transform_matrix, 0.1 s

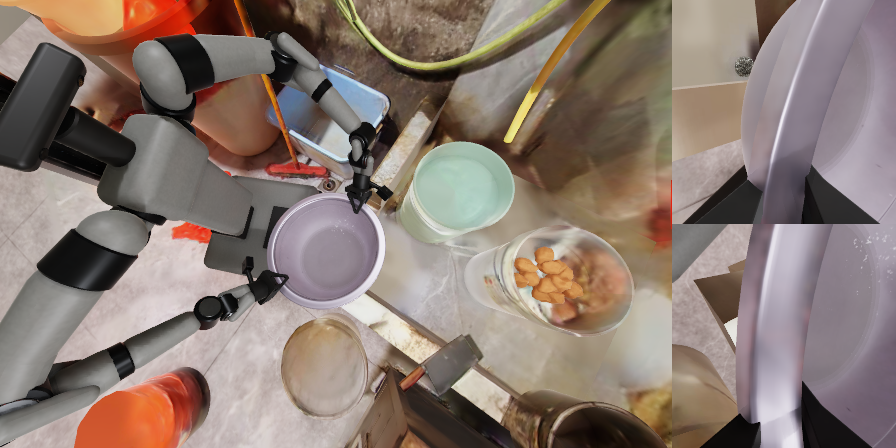R 208 -200 323, 40 37 -84, 54 64 55, 14. L 409 77 298, -3 -73 -68, -38 -62 68, 14. Camera 465 -149 1063, -16 21 -97, 98 17 -12
right matrix: -0.742 0.537 0.401 0.208 0.668 0.644 0.374 -0.200 -0.057 0.546 -0.836 0.323; gripper: 0.014
left matrix: 0.925 -0.379 -0.030 0.409 -0.279 -0.623 -0.731 0.077 0.258 0.685 -0.682 0.298; gripper: 0.014

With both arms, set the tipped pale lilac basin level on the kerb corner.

right matrix: -0.738 0.538 0.408 0.213 0.673 0.633 0.382 -0.200 -0.053 0.556 -0.830 0.327; gripper: 0.000
left matrix: 0.921 -0.387 -0.039 0.413 -0.290 -0.616 -0.732 0.071 0.259 0.686 -0.680 0.299; gripper: 0.000
